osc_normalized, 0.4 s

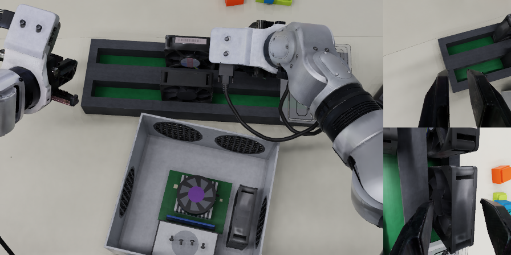R 455 -39 83, 44 29 -85, 89 -2 46, 47. L 385 219 154, 69 -23 -69, -31 -95 1, 17. Camera 89 35 721, 34 1 -94, 4 -100 0

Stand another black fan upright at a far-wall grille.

[-0.001, 0.000, 0.000, 0.000, 0.000, 0.000, -0.04, 0.000, 0.000, 0.000, 0.000, 0.000, 0.000, 0.57]
